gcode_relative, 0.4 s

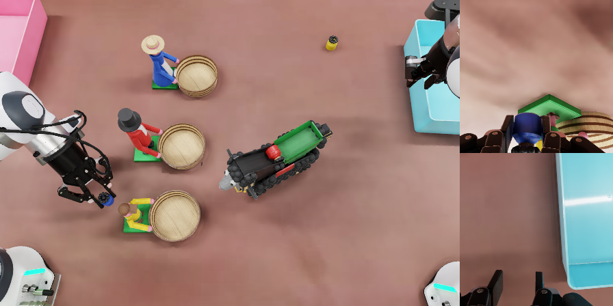R 457 -412 193, 13 -1 -99, -12 -99 0, 36. L 192 332 61, -49 -48 -73, 70 -72 0, 30. Camera -4 -1 896, 36 3 -93, 3 -100 -2

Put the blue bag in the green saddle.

T1 G91 G1 X0.1 Y-0.3 Z0.0 A0.0 B0.0 C0.0 S35.2
T2 G91 G1 X15.0 Y-26.8 Z33.9 A3.3 B-4.1 C-0.7 S0.2
